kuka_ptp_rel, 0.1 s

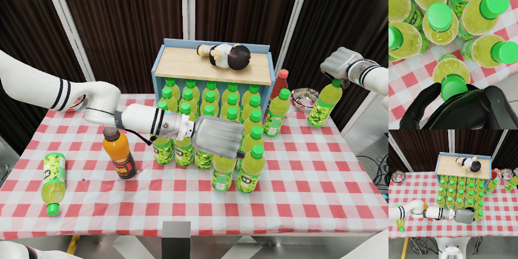R joints 70 -69 -39 -48 -60 40 1, 611 -452 227, 9 -19 -98, 89 45 -1, 29, tips -33 98 110, -52 121 132, -44 85 76, -55 85 60, -71 83 44. L joints -72 -76 -21 -88 135 39 13, 332 -80 219, 15 -16 -98, -38 -92 9, 29, tips 27 97 111, 49 122 134, 51 84 90, 60 82 69, 72 87 49. Camera -20 -15 704, 64 3 -76, 5 -100 0

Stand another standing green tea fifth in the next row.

R: PTP_REL {A1 0.05, A2 0.08, A3 -0.02, A4 -0.03, A5 -0.07, A6 -0.03, A7 0.08}
R: GRIP(0.0)
L: PTP_REL {A1 -0.19, A2 -0.12, A3 -0.10, A4 0.05, A5 -0.14, A6 -0.18, A7 0.03}
L: GRIP(0.0)
